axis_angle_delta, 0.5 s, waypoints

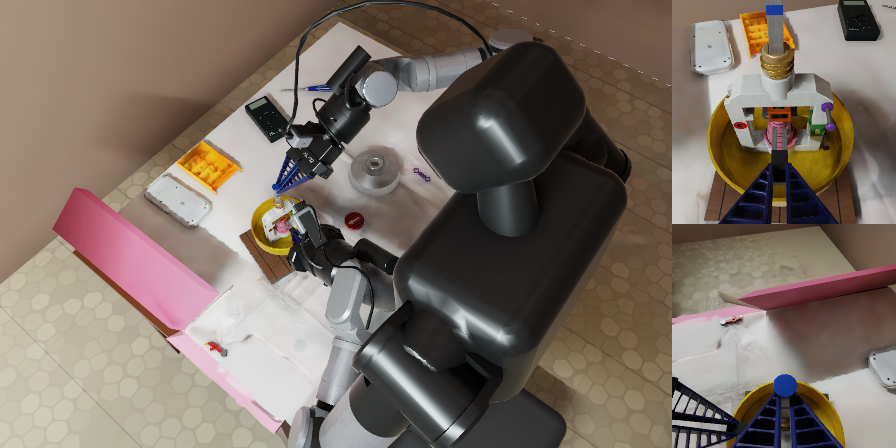R 440 3 231, 22 84 -50, 97 -24 2, 8. L 385 24 133, 84 -22 -49, -25 -97 0, 11. Camera -42 415 1153, 32 -39 -86, -78 -62 -1

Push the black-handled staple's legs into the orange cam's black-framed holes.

right position: 0.0 0.0 -1.2; rotation: 0.49 0.87 -0.10 0.6; gripper: 0.0
left position: 0.1 0.0 0.0; rotation: 0.35 0.15 -0.92 0.8; gripper: 0.0
